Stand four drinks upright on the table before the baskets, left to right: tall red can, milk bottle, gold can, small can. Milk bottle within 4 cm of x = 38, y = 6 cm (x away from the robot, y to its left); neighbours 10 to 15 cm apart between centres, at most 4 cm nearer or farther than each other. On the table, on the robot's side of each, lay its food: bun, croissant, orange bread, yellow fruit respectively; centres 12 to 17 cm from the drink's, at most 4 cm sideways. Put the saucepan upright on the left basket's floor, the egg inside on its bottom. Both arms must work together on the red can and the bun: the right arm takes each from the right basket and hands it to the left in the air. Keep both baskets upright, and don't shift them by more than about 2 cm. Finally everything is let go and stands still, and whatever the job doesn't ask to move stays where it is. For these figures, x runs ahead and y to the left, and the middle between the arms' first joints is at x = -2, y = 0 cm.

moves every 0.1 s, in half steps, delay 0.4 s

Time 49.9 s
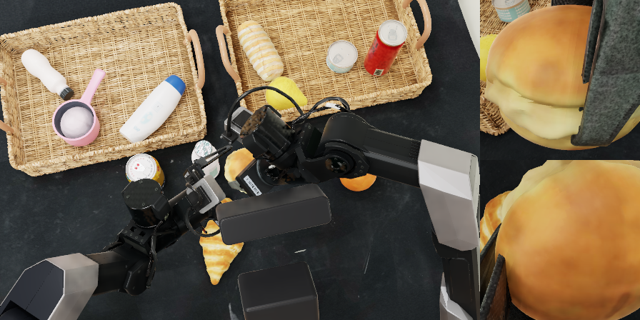C573 R504745323453586517564521574064 L505743323578515561559518421093

L502500500500500500460
L502500500500500500460
hold
hold
hold
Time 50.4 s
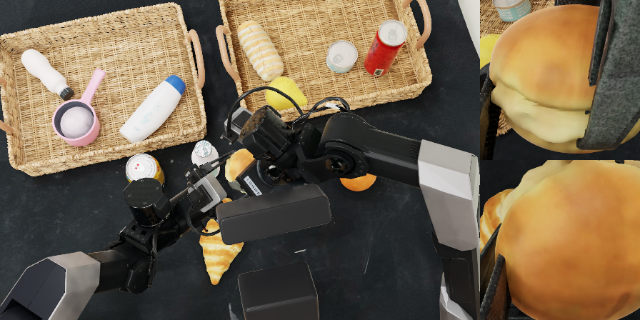C573 R504745323453587517564520574064 L505743323577516562559518421068

hold
R500500500502498500524
R500500500501498502524
R502494500500500502520
R507494498
R518470494
R529448491
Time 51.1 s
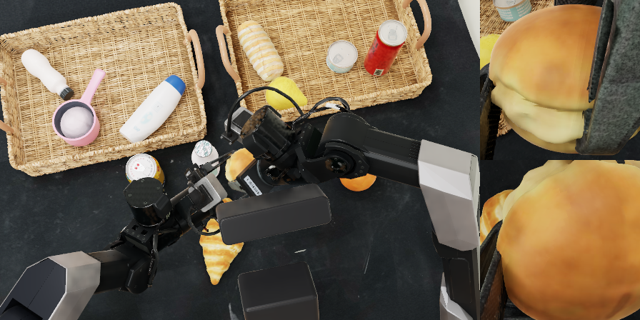C573 R504745323453586517564520574076 L505743323577516562559518422067

R550456498504498501500 L477514484496504499490
R566478508508498500500 L457528467492506498490
R556494506507500498500 L461522474494502501490
R554504513506502499506 L459516474496502501490
R555516518506500499506 L450522467496504499490
